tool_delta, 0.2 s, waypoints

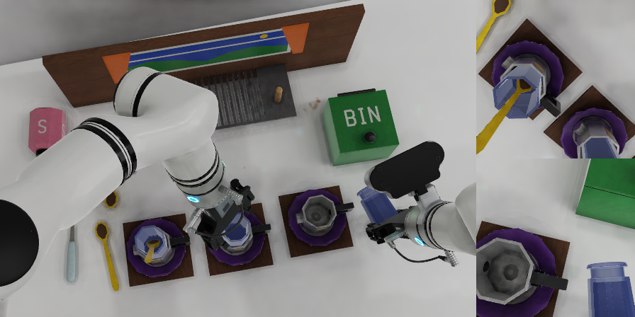R 232 904 171, -10 97 21, 90 0 44, 42. L -8 818 152, 20 97 -15, 58 1 82, 53. Camera 929, 0 96 29, 100 0 0

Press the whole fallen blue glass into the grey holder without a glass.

R500500500500500500458 L499501499500500500499
